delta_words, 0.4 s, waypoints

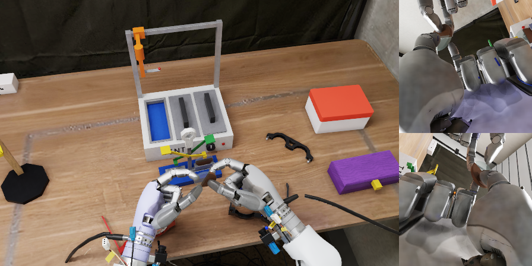R 21 668 391, -99 -15 -8, 10 -18 -98, 3, tips -55 -155 225, -54 -164 225, -30 -142 132, -9 -144 128, 10 -152 121. L -4 675 385, 95 -21 24, -19 20 96, 19, tips -53 158 214, -52 185 215, -25 158 120, -4 160 116, 15 165 107. Camera 885, 0 79 61, 100 0 0

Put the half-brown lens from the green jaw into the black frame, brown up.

R right 15 down 15 cw 1 tipright 12 close 3t500500500i500500500 L left 22 down 8 near 6 tipaway 2 cw 2 tipleft 10 open 3t500501500i500500500
